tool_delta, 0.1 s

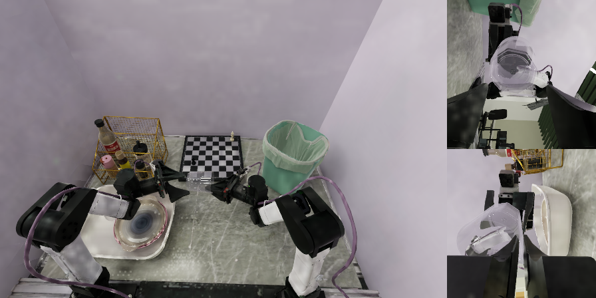R -38 653 430, -87 9 49, 4 99 -11, 5. L -136 616 422, 94 -2 35, -8 -99 15, 84. Camera 803, 2 71 70, 100 -2 0

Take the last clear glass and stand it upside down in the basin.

R500500500500500500495 L501499520501498498501
